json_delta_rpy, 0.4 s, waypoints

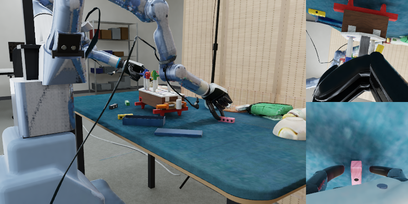R 554 -251 14, 11 -24 -96, 90 43 0, 43, tips -8 91 122, -23 124 145, -25 79 89, -39 79 74, -58 82 68. L 456 208 154, -10 -97 -23, 99 -7 -14, 64, tips 6 83 133, 23 137 146, 24 77 86, 39 75 74, 56 75 66. Camera -234 -966 266, 54 82 -18, 84 -55 0

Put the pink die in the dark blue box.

{"right": {"position": {"x": 0.0, "y": 0.3, "z": -0.2}, "rotation": {"roll": 0.0, "pitch": 0.1, "yaw": 0.1}, "grip": 0.00, "thumb": {"thumb_x": 2.4, "thumb_y": 6.9, "thumb_z": -10.2}, "index": {"index_x": 0.6, "index_y": -13.9, "index_z": -3.9}}, "left": {"position": {"x": -22.0, "y": 41.0, "z": -40.9}, "rotation": {"roll": 26.0, "pitch": -8.1, "yaw": -4.9}, "grip": 0.41, "thumb": {"thumb_x": -1.4, "thumb_y": 6.9, "thumb_z": -5.7}, "index": {"index_x": 0.7, "index_y": -10.2, "index_z": -0.8}, "middle": {"middle_x": 0.0, "middle_y": 0.0, "middle_z": -0.1}}}
